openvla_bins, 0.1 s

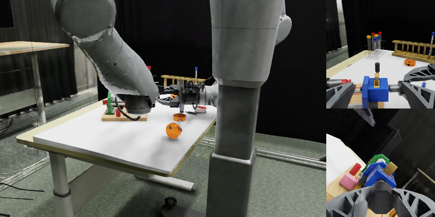R -16 -46 1091, -100 0 -2, -2 -84 55, 28. L -74 -79 995, -2 -17 99, 100 1 3, 54. Camera 389, 0 -95 -32

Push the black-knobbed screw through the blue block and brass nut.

128 127 128 128 128 128 0 128 128 128 128 128 128 178
